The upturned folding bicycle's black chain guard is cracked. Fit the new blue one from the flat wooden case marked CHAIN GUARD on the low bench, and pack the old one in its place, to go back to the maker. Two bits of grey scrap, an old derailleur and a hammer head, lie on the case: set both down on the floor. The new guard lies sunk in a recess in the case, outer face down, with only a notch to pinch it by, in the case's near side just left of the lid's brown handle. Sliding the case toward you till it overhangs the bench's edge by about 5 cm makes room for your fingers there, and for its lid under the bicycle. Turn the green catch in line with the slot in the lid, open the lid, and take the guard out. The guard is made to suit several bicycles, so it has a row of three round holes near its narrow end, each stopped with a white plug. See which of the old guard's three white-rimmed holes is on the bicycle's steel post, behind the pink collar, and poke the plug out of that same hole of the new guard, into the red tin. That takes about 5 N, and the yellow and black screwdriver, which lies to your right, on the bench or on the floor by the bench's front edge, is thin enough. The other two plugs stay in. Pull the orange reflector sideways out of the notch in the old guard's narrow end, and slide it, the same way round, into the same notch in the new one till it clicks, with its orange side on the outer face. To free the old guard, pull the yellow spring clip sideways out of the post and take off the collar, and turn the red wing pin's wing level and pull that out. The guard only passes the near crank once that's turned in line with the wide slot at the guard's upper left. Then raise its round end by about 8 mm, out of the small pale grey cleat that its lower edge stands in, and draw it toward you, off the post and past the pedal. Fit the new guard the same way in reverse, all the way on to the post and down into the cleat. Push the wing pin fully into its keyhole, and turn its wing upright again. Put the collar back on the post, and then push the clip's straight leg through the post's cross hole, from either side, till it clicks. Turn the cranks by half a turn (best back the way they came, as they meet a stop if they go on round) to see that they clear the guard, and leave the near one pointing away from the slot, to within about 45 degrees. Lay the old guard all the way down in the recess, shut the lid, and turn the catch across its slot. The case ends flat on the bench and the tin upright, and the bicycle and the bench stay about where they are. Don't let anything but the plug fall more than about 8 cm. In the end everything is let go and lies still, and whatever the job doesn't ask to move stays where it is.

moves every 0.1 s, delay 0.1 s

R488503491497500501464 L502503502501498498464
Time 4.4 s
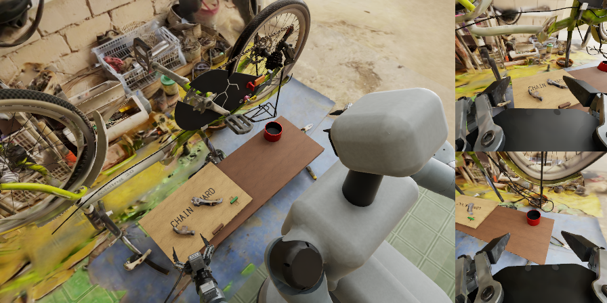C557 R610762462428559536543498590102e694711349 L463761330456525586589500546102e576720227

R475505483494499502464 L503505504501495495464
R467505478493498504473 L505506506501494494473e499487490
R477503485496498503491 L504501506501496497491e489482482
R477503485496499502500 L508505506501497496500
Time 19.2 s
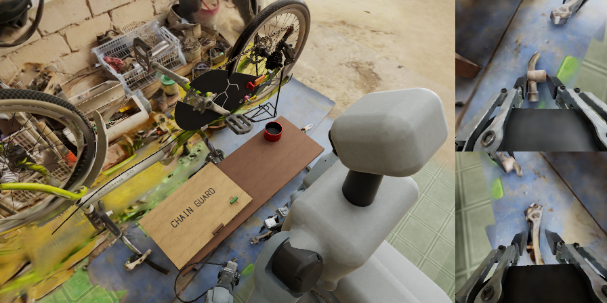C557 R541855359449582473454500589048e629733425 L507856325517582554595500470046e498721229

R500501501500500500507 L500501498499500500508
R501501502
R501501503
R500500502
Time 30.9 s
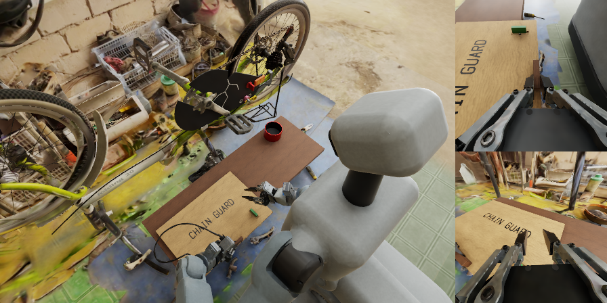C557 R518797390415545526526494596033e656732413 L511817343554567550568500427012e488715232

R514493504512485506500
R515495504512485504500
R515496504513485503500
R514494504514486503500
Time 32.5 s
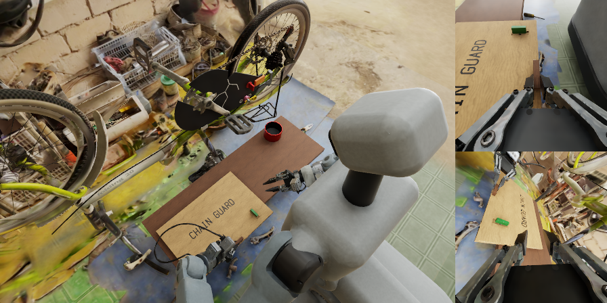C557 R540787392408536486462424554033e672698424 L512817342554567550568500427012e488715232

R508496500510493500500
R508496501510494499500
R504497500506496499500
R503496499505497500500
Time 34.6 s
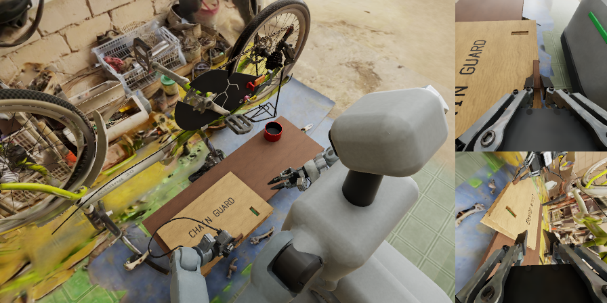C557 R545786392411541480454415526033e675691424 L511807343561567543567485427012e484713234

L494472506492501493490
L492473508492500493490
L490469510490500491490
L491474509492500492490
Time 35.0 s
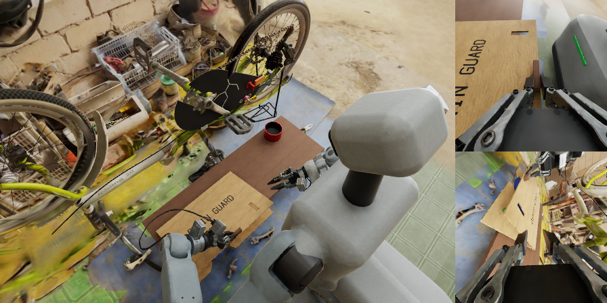C557 R545786392411541480454415526033e675691424 L509795345569564534564468430012e481714239

L490475511492500493490
L488472513490499491490
L488475513492499492490e481495522
R486506497 L493488508497499496490e484488511
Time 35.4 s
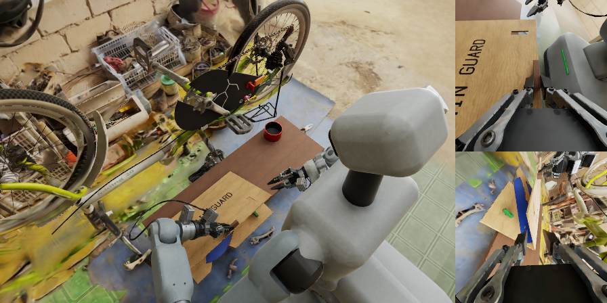C557 R545786392411541479454415526033e674692424 L506784349577559526559452435013e476716246

R473512493 L496498502
R474510494 L498502500
R477506498497501501500 L498501500
R475504501495503500500 L498501500e491487502
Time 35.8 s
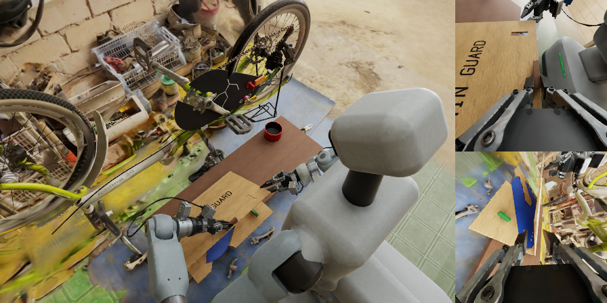C557 R536789390411541479455415527033e670700425 L505782350578558525558450436013e473713249

R483501501496502500500 L498501500499500500522e491487502
R495500501 L498501500499500501522
R501502502 L498501500500499500519
L500501499500500500506
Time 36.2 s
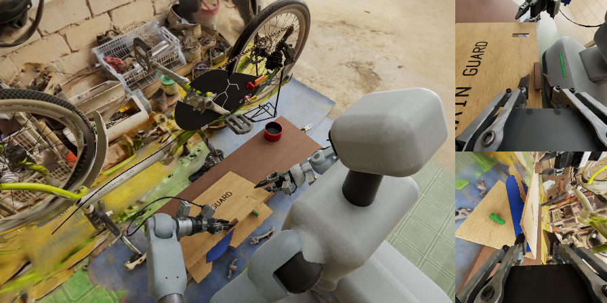C557 R531790390411540479456416531033e667704426 L505782351578558525558450436030e471711249

hold
hold
hold
hold
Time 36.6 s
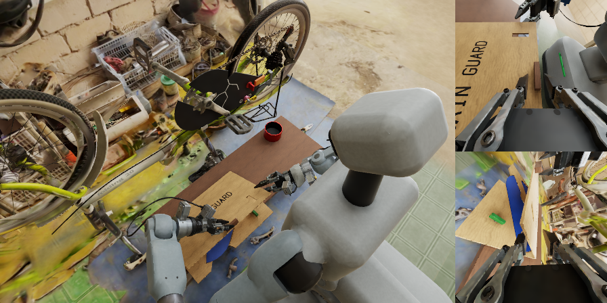C557 R531790390411540479455416531033e667704426 L505782350578558525558450436033e471710249

L491490493
L482480487
L477475484
L493480479502499502500e498464480
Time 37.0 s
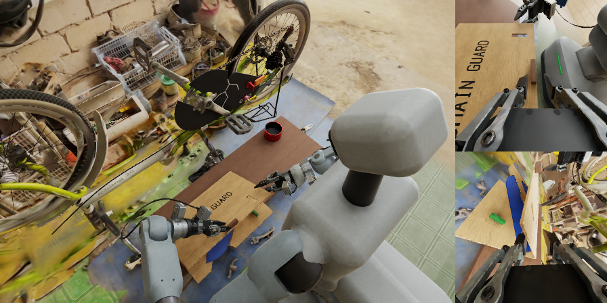C557 R531790390411540479455416531033e667704426 L500777347578558525558450436033e470705246

L508485473504499503500e502452472
L518490468503501503500
R496492505493503501500 L515501472507501507500
R491484510486505502500 L509511477512500512500
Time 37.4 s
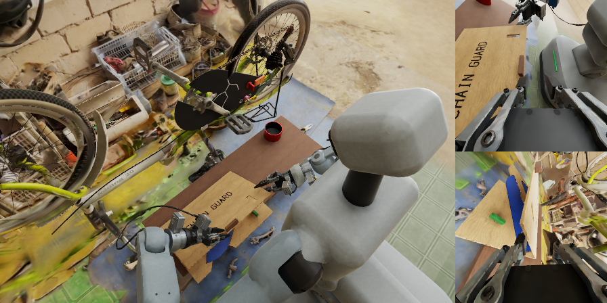C557 R531790390410539479456417533033e667704426 L501772338574561530562458434033e471688237

R487479513485506503500 L508516478513500512500
R486478514485507503500e502503497 L509517480513500511500
R486478514484506504500e501505497 L507518480513500511500
R486480513483506504500 L507518480513500512500
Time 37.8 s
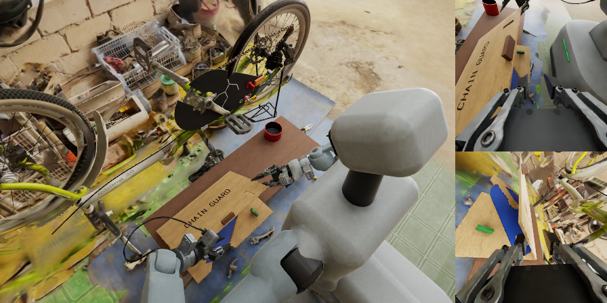C557 R527782395407532479462426556034e667704425 L501778331561566545568486428033e473668233

R484481514484505503500 L507518480513499512500
R483481514484504503500 L507517481513499511500
R481480517484504504500 L506518482513499510500
R480481518483505504500 L504519483514499511500
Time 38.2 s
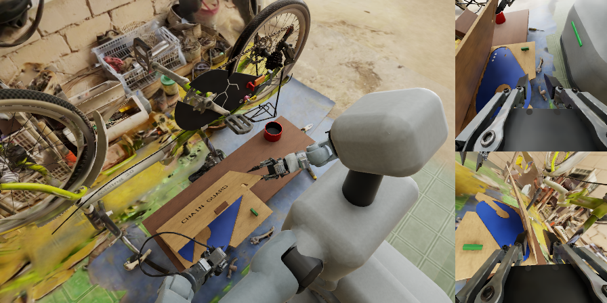C557 R521775401405523480470441575034e666706426 L501784325547565560569515429033e473659234

R478483521483505503500 L502520484514500511493
R476485523484504502500 L502521485513500510493
R474488526484504500500 L500521487514500511494
R474490527484504499500e487516500 L499521487514500511500
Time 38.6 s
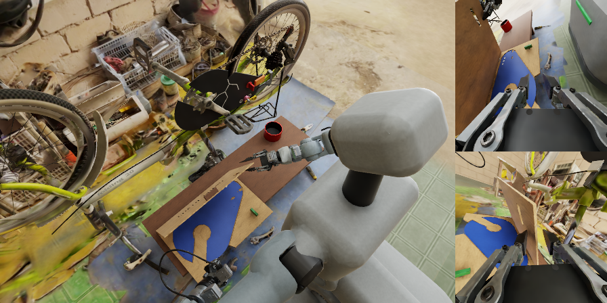C557 R513769410403516482477462590034e662709427 L501791321537557573563543435028e473663234

R483494518491502500500e493513498 L499515490507500506500
R483498519491502500500 L498516492507500506500
R479501522486503498500 L495516496512502510500
R482499520491503498500 L499517493508501507500
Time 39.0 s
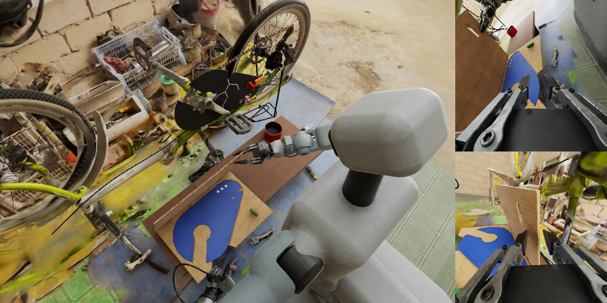C557 R505768418402514483480480596034e658714427 L500796319531548582556560443027e472673233

R483501520491502499500 L495517495508501507500
R479505523486503498500 L494518498512503509500
R482504520490503498500 L495517497508502507500
R482504520491502499500e485515497 L492518498507502507500
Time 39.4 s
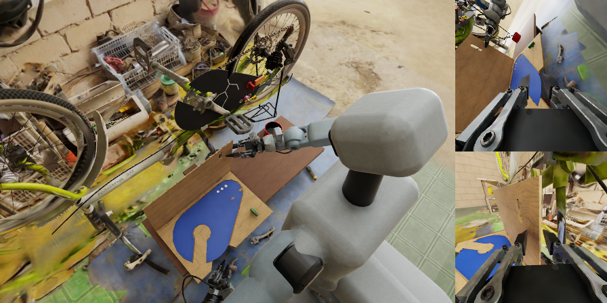C557 R497768426402514485484497599034e651718428 L499802318529539588547574452027e474685233

R478507523487502498500e480519496 L492519502511504509500
R483506520490503499500 L493517502509503507500
R494503509497502500500 L489517502509502509500e512533501
L489519504513503512500
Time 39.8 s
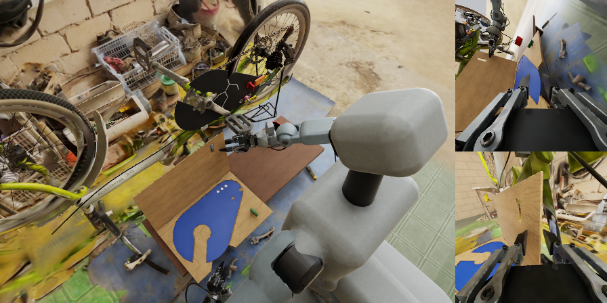C557 R491770434402514486488511599034e645723427 L497808319530529591536584461027e477698234

R499500498 L490522505515502513500
R499500497 L489522503513501512500
R499500497 L490515502507500508500
R500500498 L492512502507499508500
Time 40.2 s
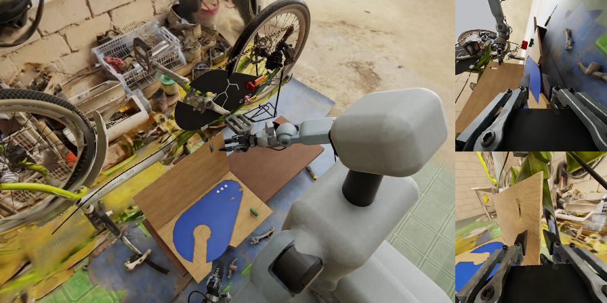C557 R490770434402514487488511599034e645723427 L495815321529516594521595477027e483714237

L495509503509499509500
L497511504508499508500
L495507501504499506500
L496506502504498505500e513514501
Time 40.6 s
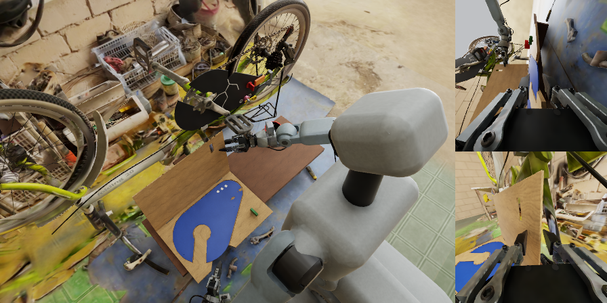C557 R490770434402514487488511599034e645723427 L493818322527508596511599488027e487723240

L498505503506498505500e515517503
L498507503506498505500
L497507501505498506500
L496506502505498506500
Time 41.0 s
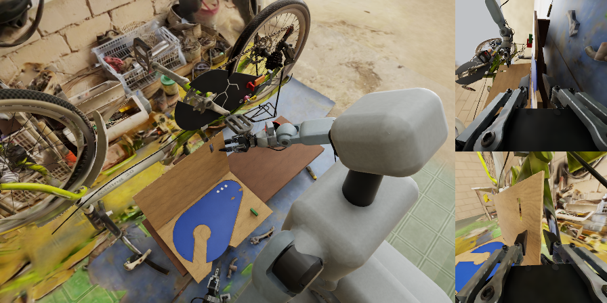C557 R490770434402514487488511599034e645723427 L493819324525502597504600496027e492730242

L498504500503499503500
L494501499
L494500499e498499500
L498500500e493497502
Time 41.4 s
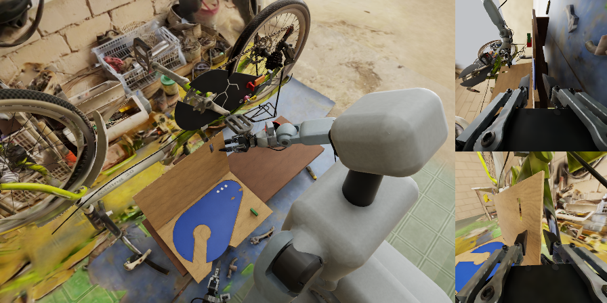C557 R490770434402514487488511599034e645723427 L492820324524501597500600499027e499734241

Le491497503
Le491497503
Le491497503
R515498502 L503500510500499500500
R529496504 L506499520
R538497507 L508497527501498500500
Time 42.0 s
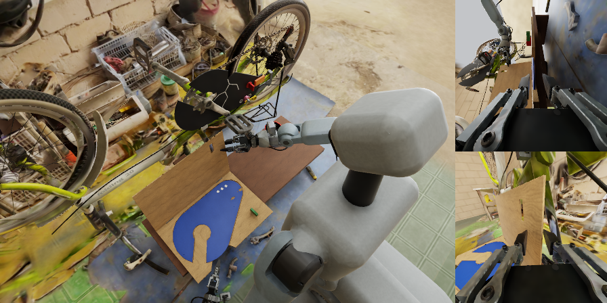C557 R494769434402513486488511599034e648722427 L493821326523502597500600498027e500734241

R526498504 L505497519
R525500502500503497500 L505498517
R531501501501506496500 L503500519
R538502501501506495500e533478491 L504498524
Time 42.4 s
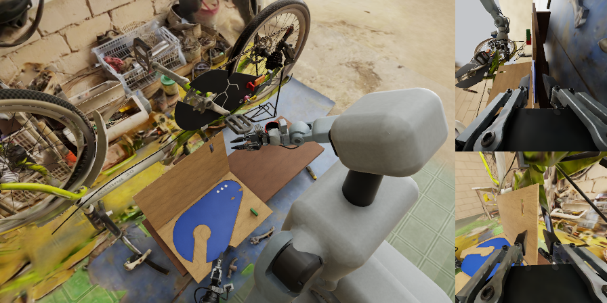C557 R506769436402515490491510599034e657715426 L495821334521501598500600499027e501735241

R526502498501504497500e523486492 L502497518
R525503500501506496500 L500497509501500500474
R532504499502509494500 L499499503500500500474
R538506498502510492500 L499500502500500500484
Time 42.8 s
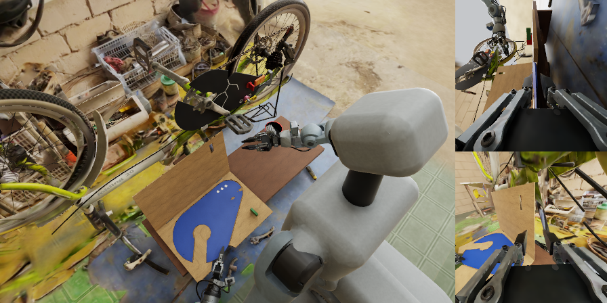C557 R518770437402522499501508600034e667708423 L496820339521500598500600499010e501735242

R524504494501506495500
R524505495501506496500
R532506499502509494500
R539508497502510492500
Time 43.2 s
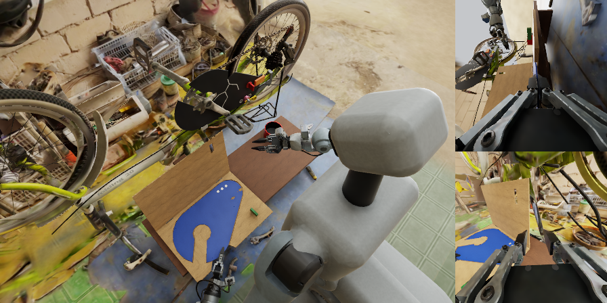C557 R530771437405529512514505599034e674698422 L496820339521500598501600500003e501736242

R525504495501506495500
R525505495501506495516 Le505501498
R532506499502509494516 Le505501498
R538508497502510493512
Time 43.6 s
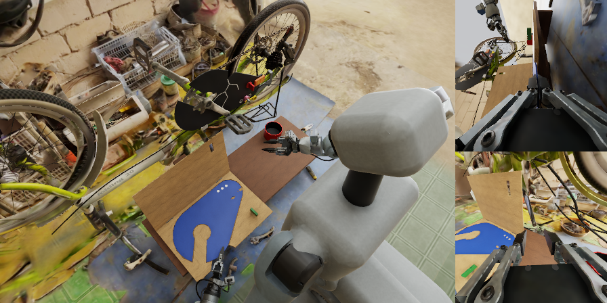C557 R542773437410536524526500597042e679688421 L496820339522500598501600500003e502736242

R525506496501507495500
R525506496500507495500
R532506499501509494500
R538507497502510493500
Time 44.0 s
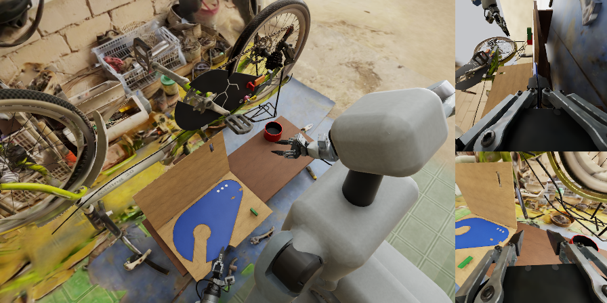C557 R553775437416541536537495593049e681681420 L496820340521500598501600500003e502736241

R526505496501506495500
R526508496500506495500
R533509500501509494500
R538512496500510492500
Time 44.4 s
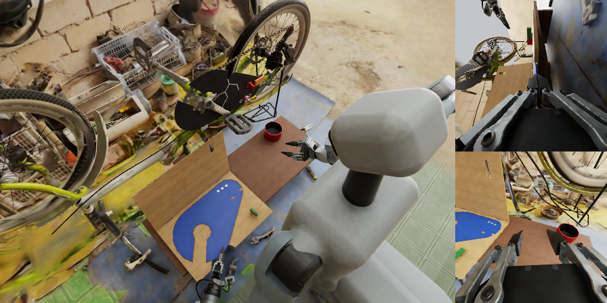C557 R565777437424546546547490588049e681676420 L496820340521500598500600500003e503736241

R526508496499507494500
R524511495498506495500
R531515497497508494500
R537519495496509492500
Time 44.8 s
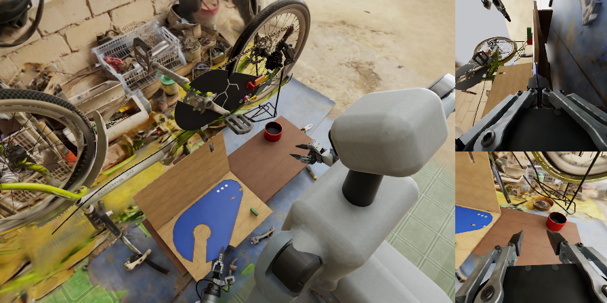C557 R577781436434553553556487582049e681674420 L496820340521500598500600500003e503736241

R525512496498506495500
R523514495497505495500
R527520494494507494500
R532524493493508493500
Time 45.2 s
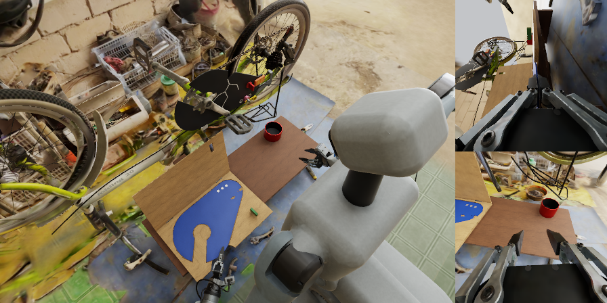C557 R587787434443560556562487577049e681673420 L496820340521500598500600500003e503736241

R522516495496505495500
R521519495495505496500
R524524493492506495500
R528528492491507494500
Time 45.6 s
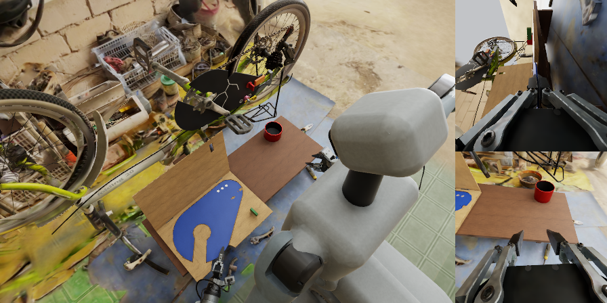C557 R597795432453569555568489572049e681674420 L496820340521500598500600500003e503736241

R520519495494504496500
R519521495494504496500 Le505501498
R523526495492506496500 Le505501498
R525530495492507495500
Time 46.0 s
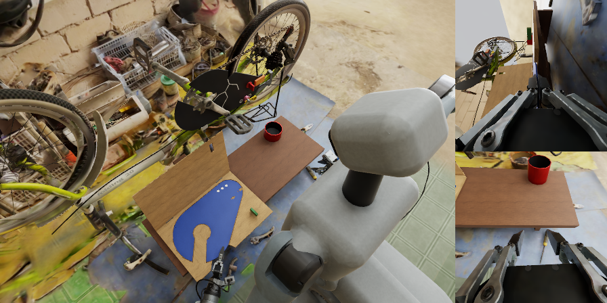C557 R605804429461577550573493568049e681675420 L496820340521500598500600500003e503736241

R518520498495505496500
R515522499495505497500
R518529501494506498500
R519533504494507497500
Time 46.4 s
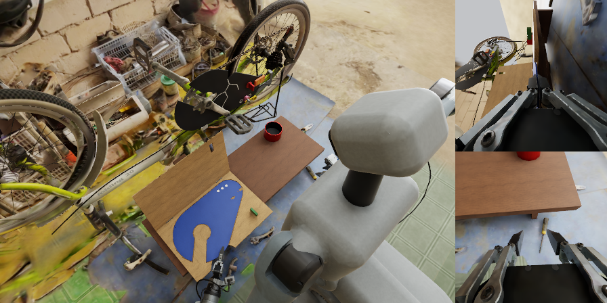C557 R612814427468583545578496562049e682678419 L496820340521500598501600500003e504736241

R514522506497505497500e504512494
R507522510498505499500e505517491
R509530512498508500500
R511534514498508500500
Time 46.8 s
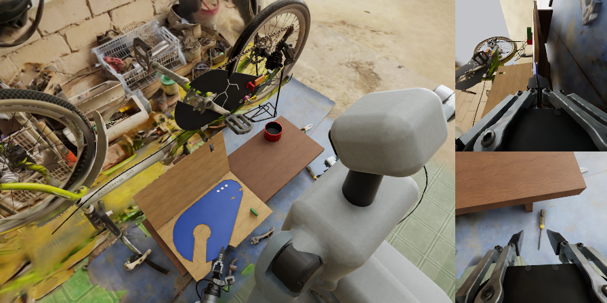C557 R616825429474586543583498555049e683685417 L496820340521500598501600500003e504736241

R508524511499505500500
R505519513500505500500
R502518512500505500500
R502517511500504500500
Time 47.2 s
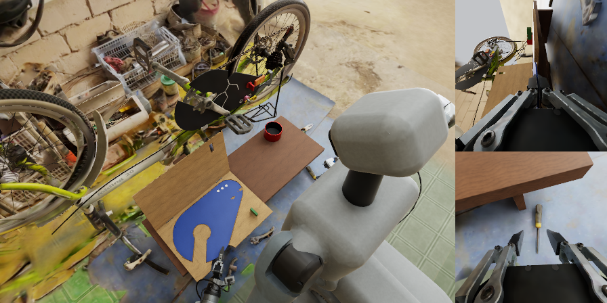C557 R618835433477587543588500548049e683693414 L496820340521500598501600500003e504736241

R502514510500503500500
R502511508501503500500
R502509507
R502507506500502500500
